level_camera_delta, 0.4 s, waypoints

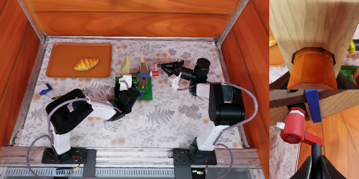R 166 776 552, -91 8 41, -1 -98 17, 14. L -28 839 506, -3 27 96, 100 2 3, 42. Camera 957, 2 88 48, 100 -3 0

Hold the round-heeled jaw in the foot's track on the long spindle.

R504535501489504500486 L504498499501501498458
